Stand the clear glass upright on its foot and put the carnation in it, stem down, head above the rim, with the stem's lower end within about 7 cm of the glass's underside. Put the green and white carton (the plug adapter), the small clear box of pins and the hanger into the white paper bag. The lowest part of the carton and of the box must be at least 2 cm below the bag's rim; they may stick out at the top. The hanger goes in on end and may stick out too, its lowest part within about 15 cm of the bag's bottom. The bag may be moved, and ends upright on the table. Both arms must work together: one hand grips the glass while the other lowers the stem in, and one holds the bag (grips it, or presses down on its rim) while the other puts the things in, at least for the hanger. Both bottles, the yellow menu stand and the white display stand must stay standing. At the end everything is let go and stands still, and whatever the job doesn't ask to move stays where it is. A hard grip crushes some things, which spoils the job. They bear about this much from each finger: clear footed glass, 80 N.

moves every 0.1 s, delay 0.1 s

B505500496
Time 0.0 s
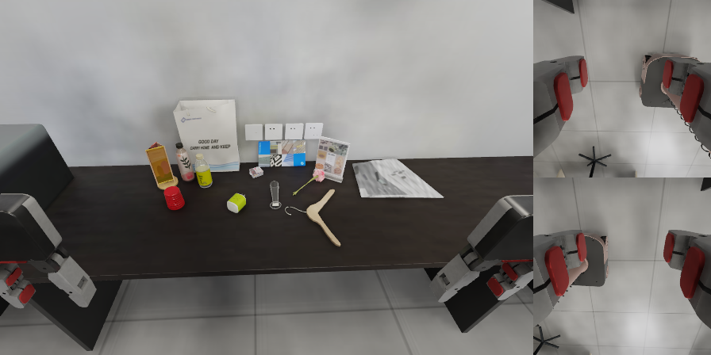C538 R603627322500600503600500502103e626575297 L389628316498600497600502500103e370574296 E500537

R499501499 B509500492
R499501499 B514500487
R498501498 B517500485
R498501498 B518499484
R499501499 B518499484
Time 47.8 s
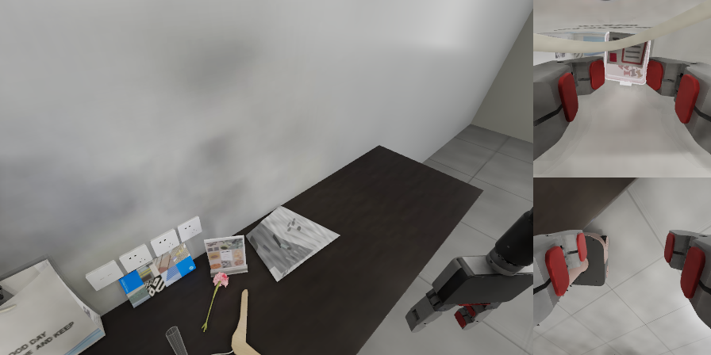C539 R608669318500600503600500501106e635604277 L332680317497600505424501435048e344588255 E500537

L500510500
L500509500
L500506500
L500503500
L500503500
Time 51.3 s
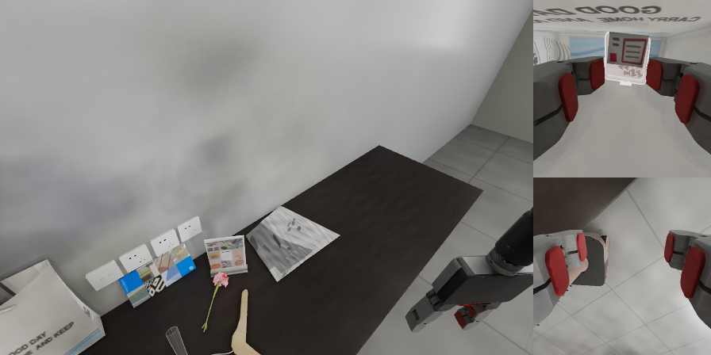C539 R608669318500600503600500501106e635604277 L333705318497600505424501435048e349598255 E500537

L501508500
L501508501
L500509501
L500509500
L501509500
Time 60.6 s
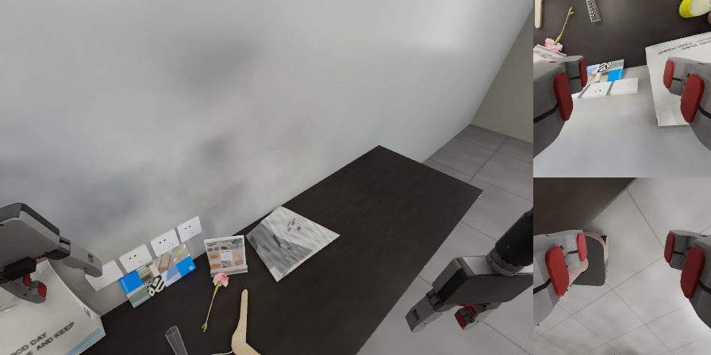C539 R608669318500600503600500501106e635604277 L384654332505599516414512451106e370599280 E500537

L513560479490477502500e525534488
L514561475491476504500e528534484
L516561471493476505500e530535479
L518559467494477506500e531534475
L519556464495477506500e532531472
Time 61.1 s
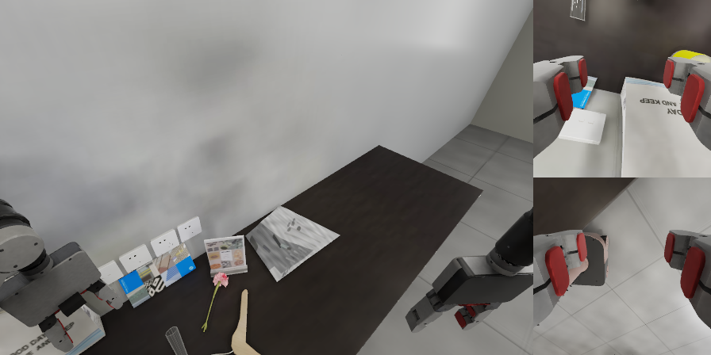C538 R608669318500600503600500501106e635604277 L391686319493600501445497417106e384616271 E500537

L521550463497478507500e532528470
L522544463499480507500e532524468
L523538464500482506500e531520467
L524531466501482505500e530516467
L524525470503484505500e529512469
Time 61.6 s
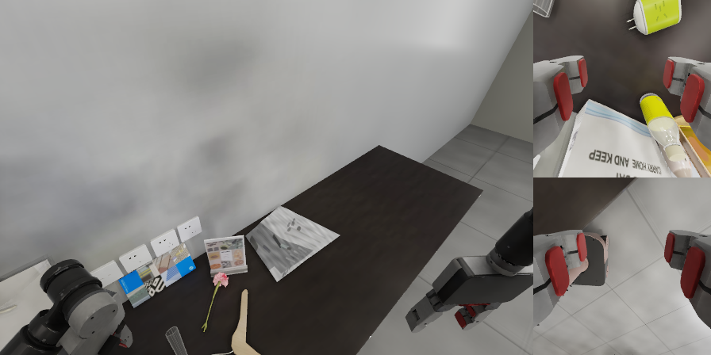C538 R608669318500600503600500501106e635604277 L402707302482598496482492402106e400628255 E500537

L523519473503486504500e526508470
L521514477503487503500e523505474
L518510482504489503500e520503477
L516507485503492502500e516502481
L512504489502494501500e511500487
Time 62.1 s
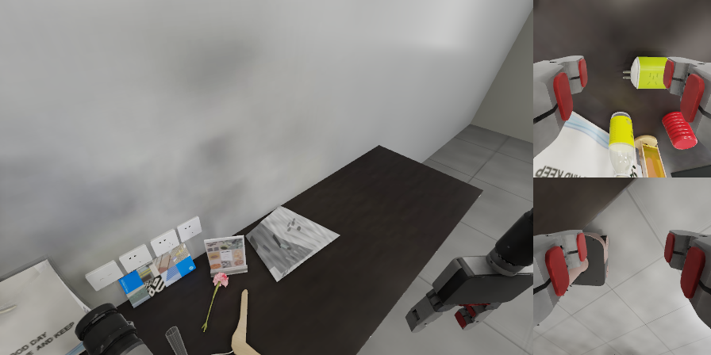C538 R608669318500600503600500501106e635604277 L411714291476597497505498400106e411631243 E500537

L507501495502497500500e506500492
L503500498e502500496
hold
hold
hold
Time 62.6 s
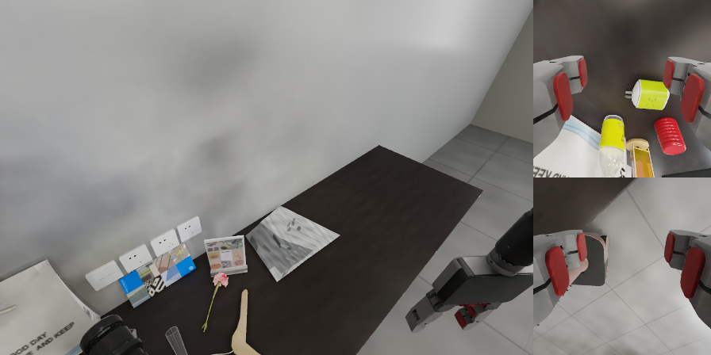C538 R608669318500600503600500501106e635604277 L413715289476597498508500400106e413632239 E500537

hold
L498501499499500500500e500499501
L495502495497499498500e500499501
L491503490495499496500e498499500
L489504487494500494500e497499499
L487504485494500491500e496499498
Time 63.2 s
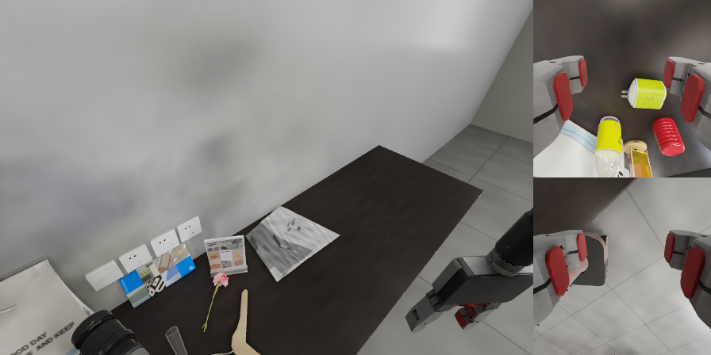C538 R608669318500600503600500501106e635604277 L410716286482598492507494400106e413632239 E500537

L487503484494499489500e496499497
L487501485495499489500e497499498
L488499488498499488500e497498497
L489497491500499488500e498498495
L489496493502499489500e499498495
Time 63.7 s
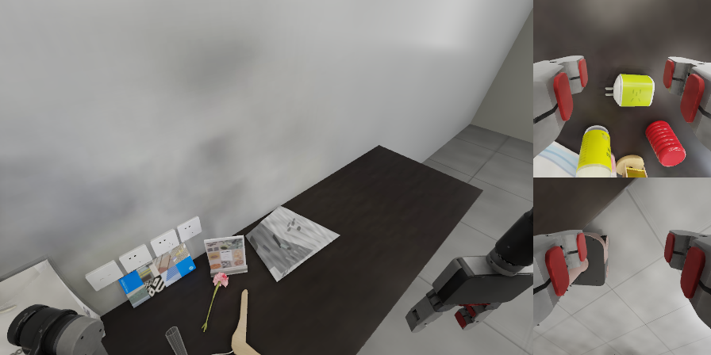C538 R608669318500600503600500501106e635604277 L404717279503599486504486401106e411631237 E500537

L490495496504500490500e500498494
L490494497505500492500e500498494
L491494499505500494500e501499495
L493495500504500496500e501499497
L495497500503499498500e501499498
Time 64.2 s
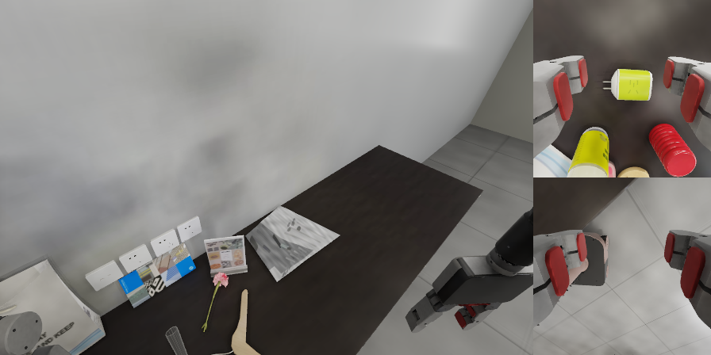C538 R608669318500600503600500501106e635604277 L399714278516598493501493400106e411630235 E500537

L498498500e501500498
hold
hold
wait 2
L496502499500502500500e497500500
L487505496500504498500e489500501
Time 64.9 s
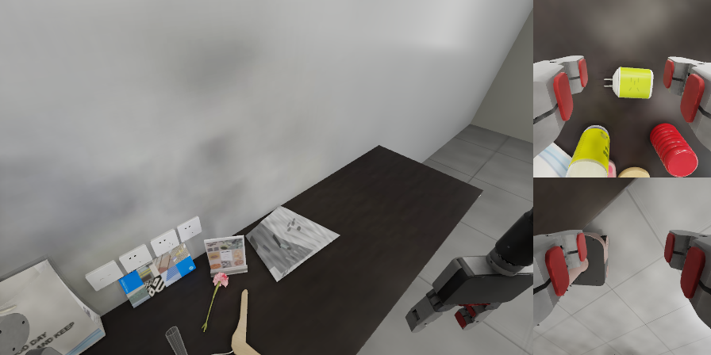C538 R608669318500600503600500501106e635604277 L399714277517598494501494400106e409630235 E500537

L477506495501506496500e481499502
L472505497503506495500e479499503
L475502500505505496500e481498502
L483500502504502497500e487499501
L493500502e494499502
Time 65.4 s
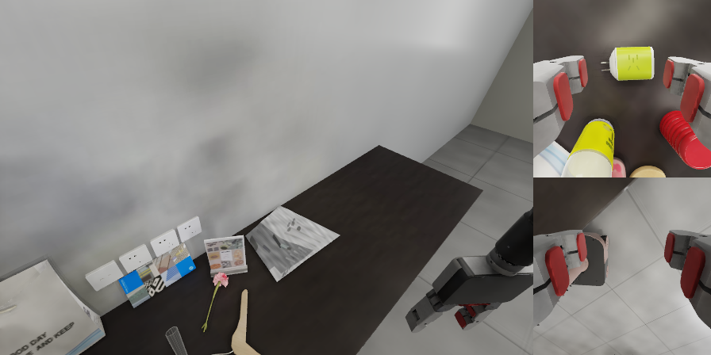C538 R608669318500600503600500501106e635604277 L388716276524597497491500400106e403630236 E500537

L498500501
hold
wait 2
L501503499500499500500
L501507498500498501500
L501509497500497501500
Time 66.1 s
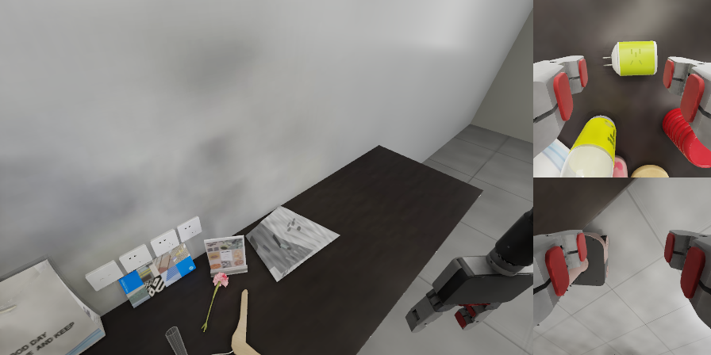C538 R608669318500600503600500501106e635604277 L387717277524597499492501400106e402630235 E500537

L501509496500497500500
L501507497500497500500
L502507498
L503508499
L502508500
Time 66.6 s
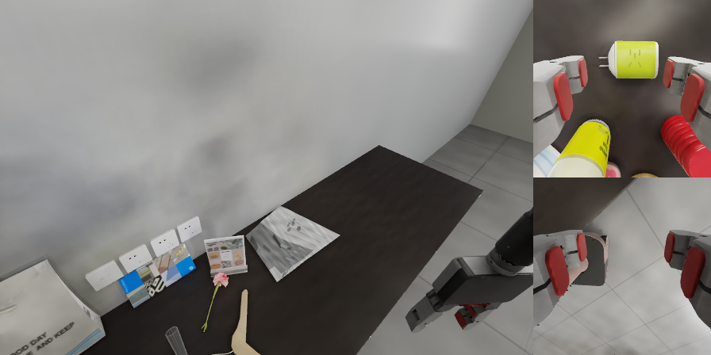C538 R608669318500600503600500501106e635604277 L388722276524597500496501400106e404630233 E500537

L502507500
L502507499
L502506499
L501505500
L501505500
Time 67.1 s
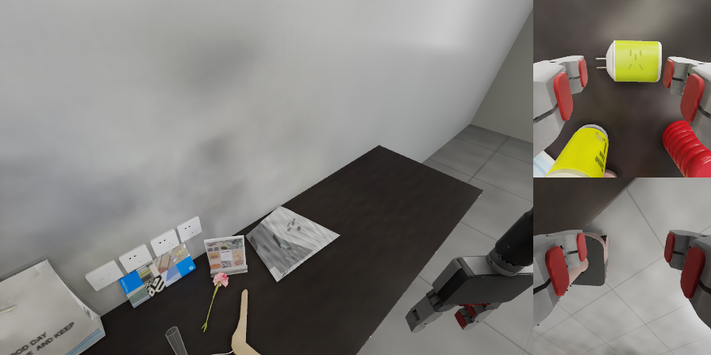C538 R608669318500600503600500501106e635604277 L389725276524597500496501400106e405630232 E500537

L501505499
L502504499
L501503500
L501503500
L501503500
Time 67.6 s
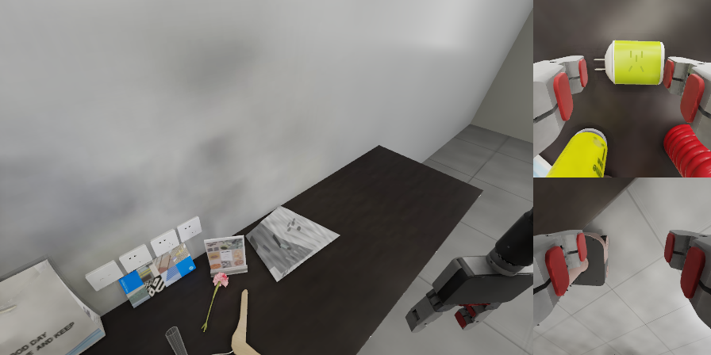C538 R608669318500600503600500501106e635604277 L389727276524597500497501400106e405630232 E500537

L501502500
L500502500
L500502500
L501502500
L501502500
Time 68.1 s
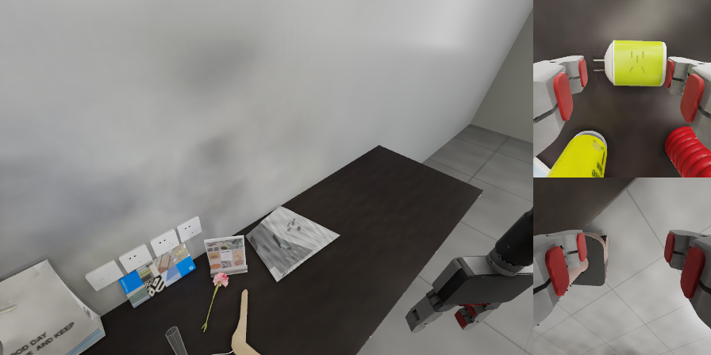C538 R608669318500600503600500501106e635604277 L390729276524597500497501400106e405630232 E500537

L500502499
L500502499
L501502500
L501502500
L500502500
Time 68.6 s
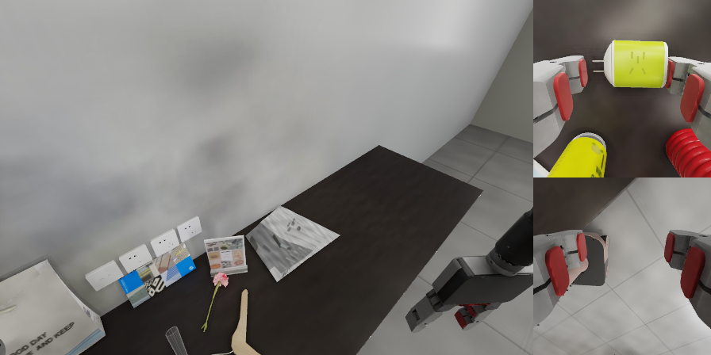C538 R608669318500600503600500501106e635604277 L390730276524597500497501400106e405630231 E500537

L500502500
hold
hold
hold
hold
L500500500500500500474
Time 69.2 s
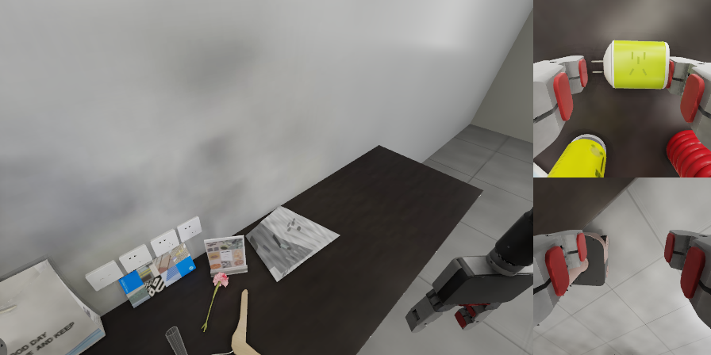C538 R608669318500600503600500501106e635604277 L390730276524597500497500400106e405630231 E500537

L500500500500500500474
L500500500500500500506
hold
L500500500500500500508
hold
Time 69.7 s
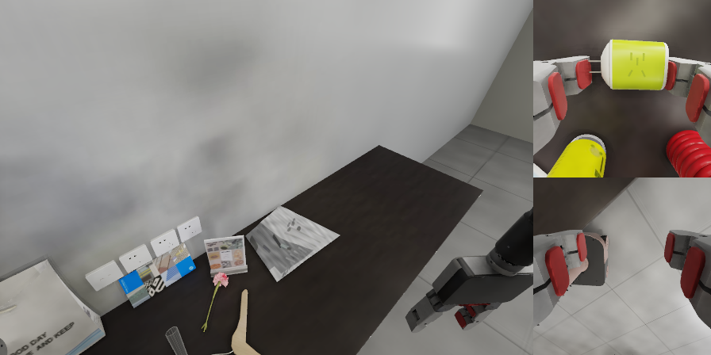C538 R608669318500600503600500501106e635604277 L390730275524597500497500400082e405630231 E500537

L500500500500500500507
hold
L500499500500500500509
hold
L500500499499500500507
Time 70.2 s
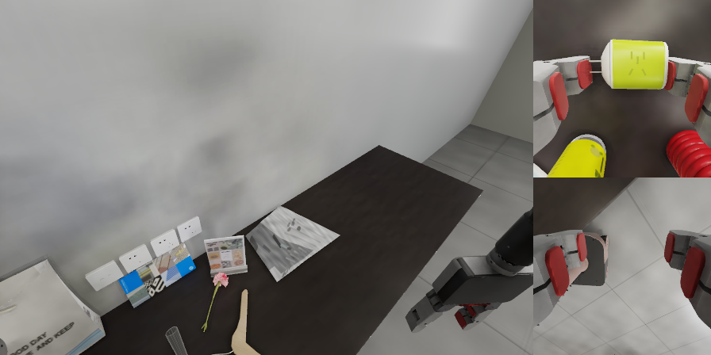C538 R608669318500600503600500501106e635604277 L390730276524597500497500400081e405630231 E500537

hold
L500500500500500500507
hold
L500499501500500500506
hold
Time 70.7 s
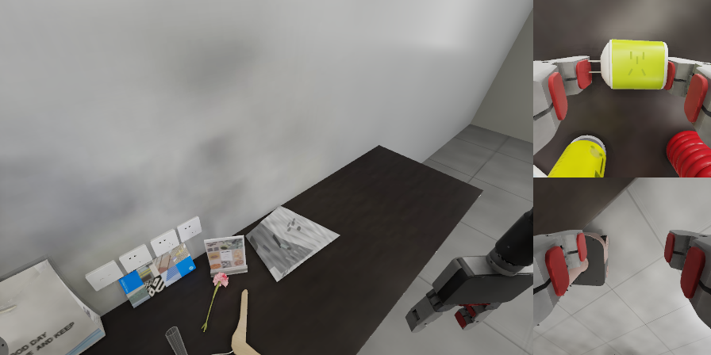C538 R608669318500600503600500501106e635604277 L390731275524597499497500400081e406630232 E500537

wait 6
L500499500
L500483500
L500467500
L499461501
L500461501
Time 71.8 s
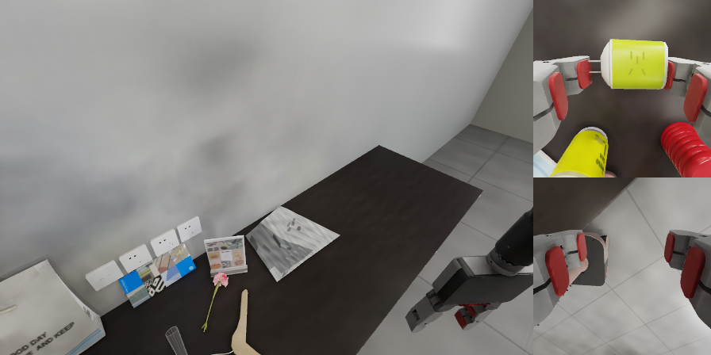C538 R608669318500600503600500501106e635604277 L391719275524597499495500400081e406630234 E500537

L499461502
L499461502
L499478503
L499494503e504499508
Le504499505
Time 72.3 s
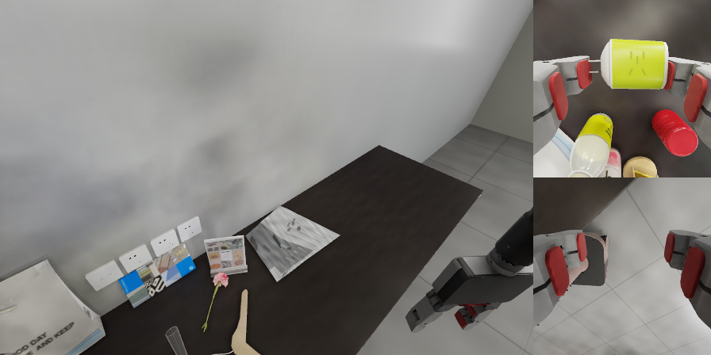C538 R608669318500600503600500501106e635604277 L390705275523597499496500400081e405630239 E500537

hold
hold
hold
L502499504501501499500e499499503
L505494518503505498500e496499511
L508487535505510498500e492497523
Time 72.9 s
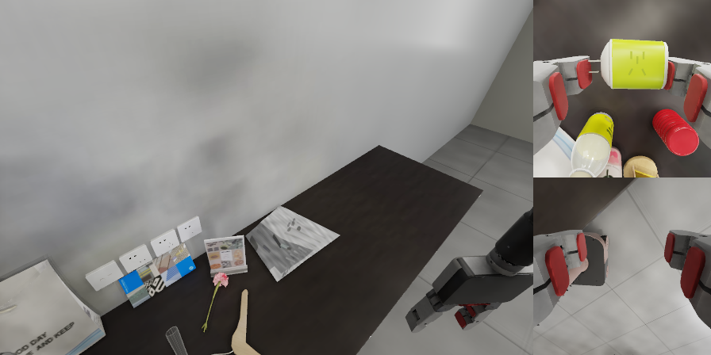C538 R608669318500600503600500501106e635604277 L391705278525597500494502400081e405629244 E500537

L511479551507515498500e490494534
L512470562509519498500e487489543
L511461567511522499500e484483550
L507452568511524501500e483476554
L502443566510526504500e481467557
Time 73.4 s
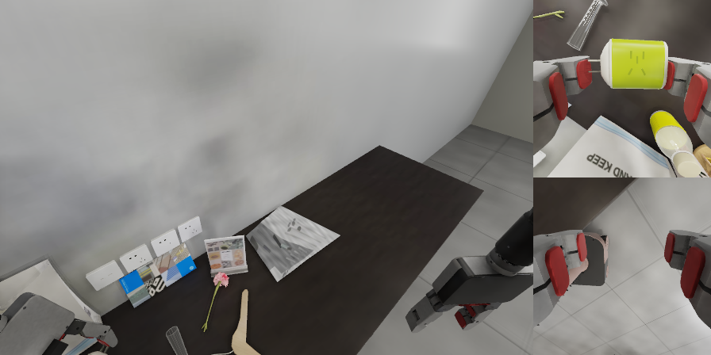C538 R608669318500600503600500501106e635604277 L397688309529596506459518411081e398621264 E500537

L495436561510526506500e480459556
L488431554509524508500e480452551
L481427545508522511500e480446546
L475426535507520513500e481443538
L471427527506517513500e483441531
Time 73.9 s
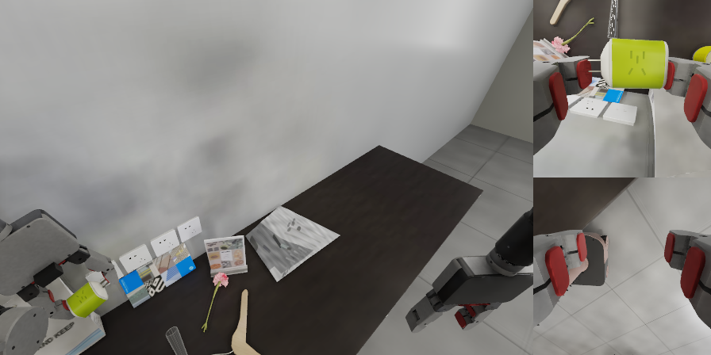C538 R608669318500600503600500501106e635604277 L391652335516598510422519440081e388597288 E500537

L468430518504514513500e484442523
L468435510503511512500e486446516
L471442504503508511500e488453509
L476452500502505509500e490461505
L481465499501503506500e493471502
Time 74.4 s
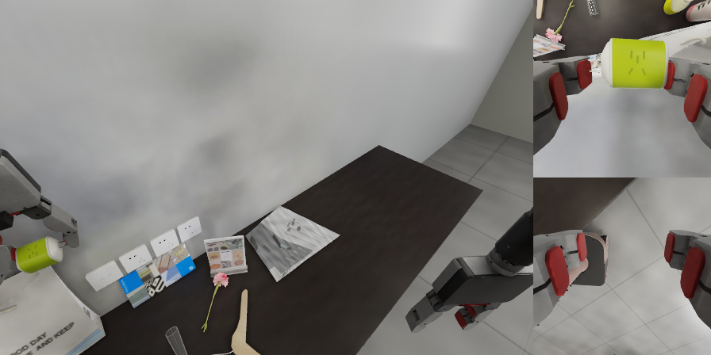C538 R608669318500600503600500501106e635604277 L375621339498599513410504457081e382573297 E500537

L489480499501502503500e496483500
L496492499e498494500
L499498500
hold
hold
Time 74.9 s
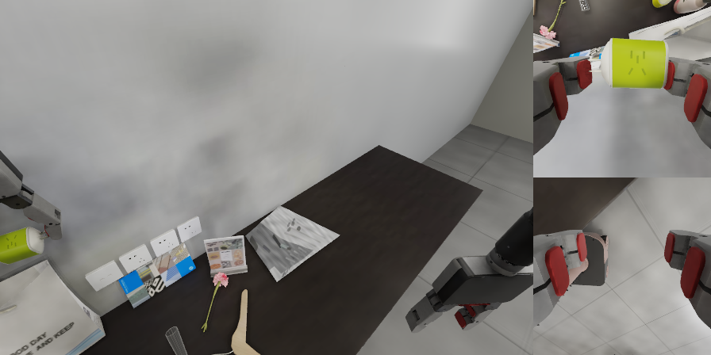C538 R608669318500600503600500501106e635604277 L373616339495599514409502458081e378568296 E500537

hold
L495504498499499500500e496502498
L481516491497496498500e482508491
L462528481496492497500e466516481
L448534472495489497500e455518471
L440534465495488497500e451515463
L437527460496487498500e453510458
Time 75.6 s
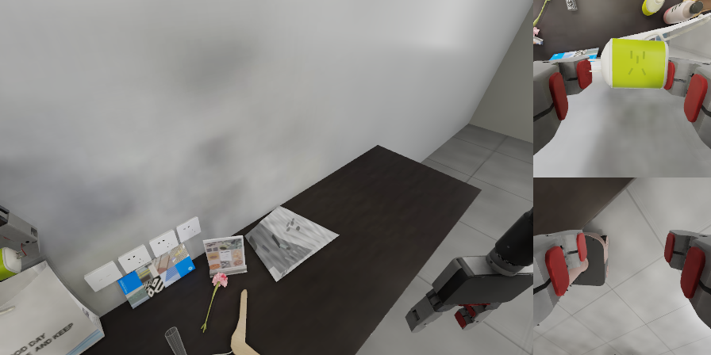C538 R608669318500600503600500501106e635604277 L352629328498600507416502446081e364573287 E500537

L442518461498488500500e460503458
L454509468499491502500e470499465
L471503480499495502500e483497478
L488501492e494497492
L498500498
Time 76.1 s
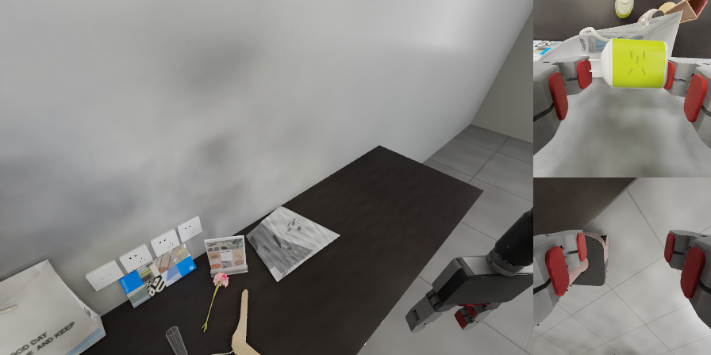C538 R608669318500600503600500501106e635604277 L332634315496600504424500435081e349575273 E500537

hold
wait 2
L501504501
L501508501
L502509500
L502509500
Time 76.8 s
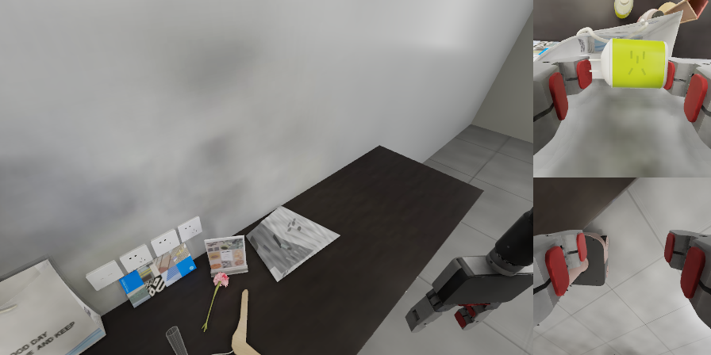C538 R608669318500600503600500501106e635604277 L333637315497600504423500436081e349576272 E500537

L502510501
L501510501
L501507500
L501507500
L500508501
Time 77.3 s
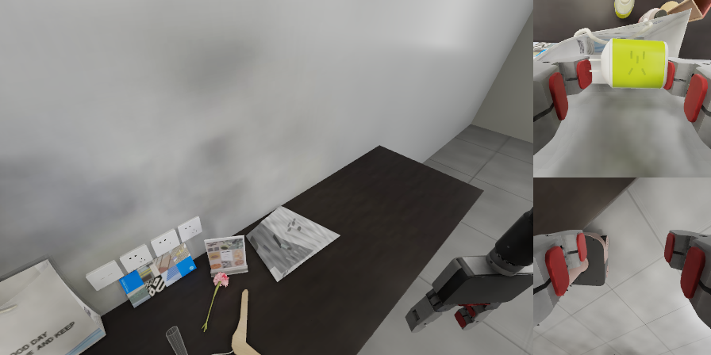C538 R608669318500600503600500501106e635604277 L334641315497600504423500436081e350580271 E500537

L500509500
L500509500
L501510500
L501510500
L500509500
